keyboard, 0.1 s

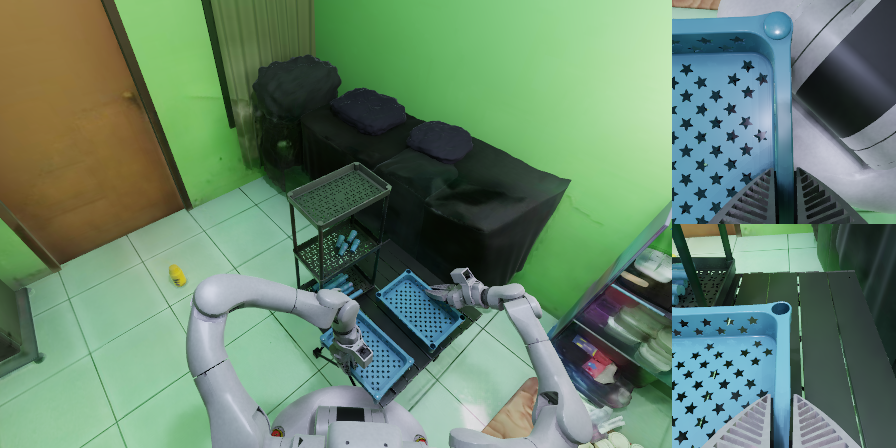R 384 1101 723, -50 68 53, 76 6 65, 13. L 73 1140 439, 12 99 -12, -74 1 -67, 13. Camera 1187, 2 72 70, 100 -2 0

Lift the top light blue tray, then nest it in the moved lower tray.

R> a4 f4 s2 x13 L> a1 x13
